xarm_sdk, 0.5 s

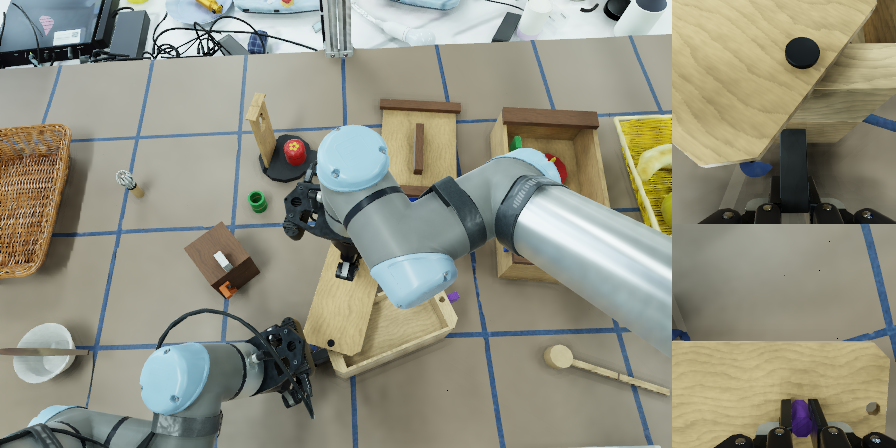R 425 -11 125, 0 0 -100, 96 -29 0, 15. L 271 79 21, 15 -43 -89, -94 -33 0, 17. Camera 174 -3 817, 41 3 -91, -3 -100 -4
right.set_servo_cartesian([425.4, -10.9, 125.3, 179.9, 0.0, 73.3])
right.set_gripper_position(149)
left.set_servo_cartesian([270.7, 79.4, 21.2, -179.8, -27.0, -71.0])
left.set_gripper_position(170)

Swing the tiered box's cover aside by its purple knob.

right.set_servo_cartesian([431.2, 22.8, 126.2, 180.0, 0.0, 86.5])
right.set_gripper_position(3)
left.set_servo_cartesian([270.8, 79.4, 21.3, -179.7, -27.0, -71.1])
left.set_gripper_position(0)
